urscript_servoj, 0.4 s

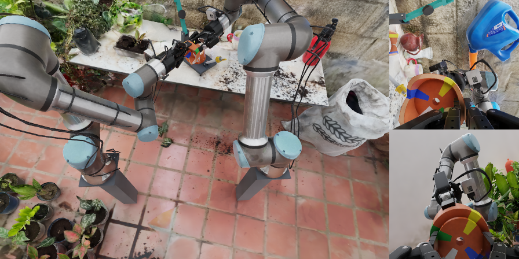R joints 95 -59 68 -18 -43 25, 412 -47 309, -73 67 -11, 67 68 -31, 64. L joints 10 -88 136 -223 -51 90, 382 -22 349, 75 -66 -6, 1 -8 100, 9. Camera -355 -7 947, 49 -4 -87, -4 -100 2
servoj([1.6552, -1.0367, 1.1886, -0.3168, -0.7527, 0.4360]) # right
rq_move(68) # right
servoj([0.1782, -1.5425, 2.3711, -3.8894, -0.8939, 1.5716]) # left
rq_move(229) # left

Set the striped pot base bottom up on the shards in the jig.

rq_move(186) # right
rq_move(168) # left
